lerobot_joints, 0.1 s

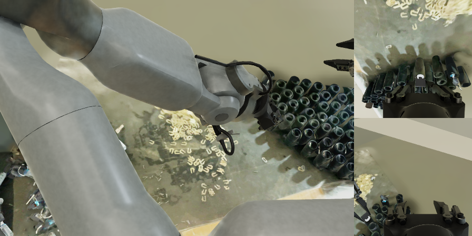R joints 44 3 -89 118 72 -26 -19, 474 -195 155, 49 59 -64, 76 -65 -1, 60. L joints 132 63 -71 -119 87 -7 10, 368 -79 70, 19 -62 -76, 96 29 0, 24. Camera -2 219 839, 43 -9 -90, -4 -100 7
{"right_j1.pos": 44.5, "right_j2.pos": 2.6, "right_j3.pos": -89.2, "right_j4.pos": 118.0, "right_j5.pos": 72.3, "right_j6.pos": -26.3, "right_j7.pos": -18.7, "right_grip.pos": 67, "left_j1.pos": 132.3, "left_j2.pos": 62.9, "left_j3.pos": -71.2, "left_j4.pos": -119.0, "left_j5.pos": 86.5, "left_j6.pos": -6.6, "left_j7.pos": 10.1, "left_grip.pos": 27}

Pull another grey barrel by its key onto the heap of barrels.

{"right_j1.pos": 44.5, "right_j2.pos": 2.6, "right_j3.pos": -89.2, "right_j4.pos": 118.0, "right_j5.pos": 72.3, "right_j6.pos": -26.3, "right_j7.pos": -18.7, "right_grip.pos": 68, "left_j1.pos": 131.8, "left_j2.pos": 62.6, "left_j3.pos": -71.2, "left_j4.pos": -119.2, "left_j5.pos": 86.4, "left_j6.pos": -6.8, "left_j7.pos": 9.8, "left_grip.pos": 0}
